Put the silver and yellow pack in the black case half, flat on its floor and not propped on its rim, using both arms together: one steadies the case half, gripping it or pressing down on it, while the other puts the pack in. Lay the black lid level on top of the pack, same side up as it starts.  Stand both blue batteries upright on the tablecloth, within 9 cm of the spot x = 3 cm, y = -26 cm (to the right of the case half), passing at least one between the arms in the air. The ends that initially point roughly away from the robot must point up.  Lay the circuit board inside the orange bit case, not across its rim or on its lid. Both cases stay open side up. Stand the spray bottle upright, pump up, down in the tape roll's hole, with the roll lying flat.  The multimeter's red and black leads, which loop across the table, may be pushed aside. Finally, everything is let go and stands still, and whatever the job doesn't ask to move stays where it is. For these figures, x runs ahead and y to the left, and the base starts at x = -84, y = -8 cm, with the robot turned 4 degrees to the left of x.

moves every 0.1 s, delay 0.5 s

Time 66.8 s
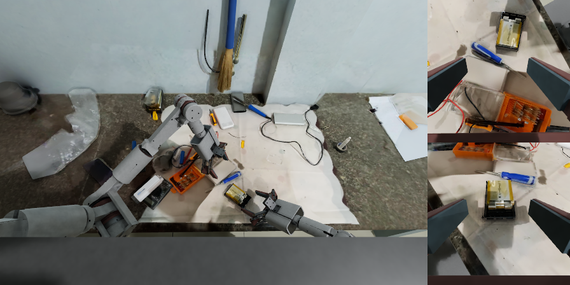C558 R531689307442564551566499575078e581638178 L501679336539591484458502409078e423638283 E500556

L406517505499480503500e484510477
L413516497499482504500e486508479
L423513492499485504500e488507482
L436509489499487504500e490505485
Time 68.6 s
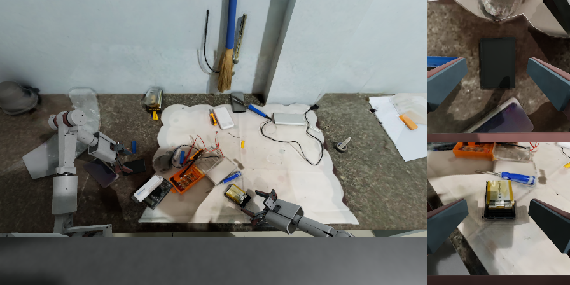C558 R531689307442564551566499575078e581638178 L412698347533594508524500403078e406649261 E500556

hold
L500502501
L500504501
L500504500
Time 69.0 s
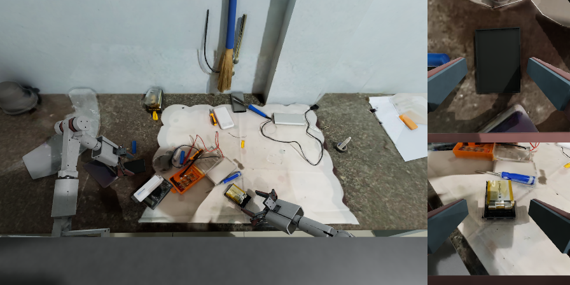C558 R531689307442564551566499575078e581638178 L412702347533594507523500403078e405650259 E500556

L501504500
L501502500500500500460
L500500500500500500460
L500500500500500500460
L500500500500500500460
L500500500500500500460
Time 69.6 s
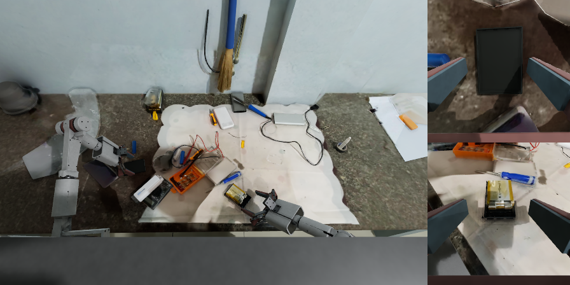C558 R531689307442564551566499575078e581638178 L412703347533594508523500403078e405650259 E500556

L500500500500500500460
L500494500
L500488500
L500486501
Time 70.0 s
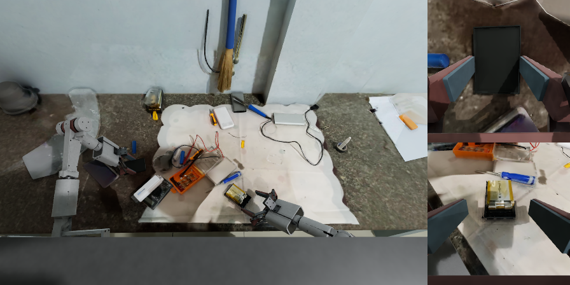C558 R531689307442564551566499575078e581638178 L412703347533594508523500403060e405650259 E500556

L500486500
L500486501
L500486501
L500486501
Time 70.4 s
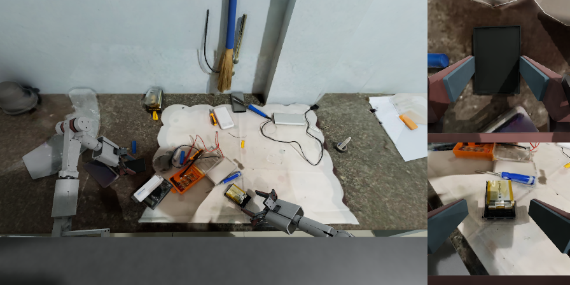C558 R531689307442564551566499575078e581638178 L412702346533594507523499403060e405649259 E500556

L500486501
L500492500
L500498500
L500499500
